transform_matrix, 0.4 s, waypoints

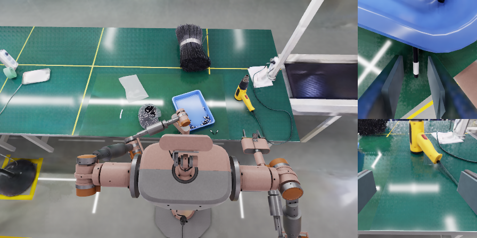R 375 -410 145, 94 1 -35, 0 -100 -1, 78. L 420 28 12, 0 0 -100, -74 -67 0, 23. Camera -189 6 1354, 47 3 -88, 3 -100 -1
right matrix: 0.348 0.004 0.937 0.375 -0.007 -1.000 0.007 -0.410 0.937 -0.009 -0.348 0.145; gripper: 0.078
left matrix: 0.671 -0.741 0.005 0.420 -0.741 -0.671 0.000 0.028 0.003 -0.004 -1.000 0.012; gripper: 0.023

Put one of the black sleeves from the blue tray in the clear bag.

left matrix: 0.671 -0.741 0.008 0.421 -0.741 -0.671 0.001 0.028 0.005 -0.007 -1.000 0.012; gripper: 0.004
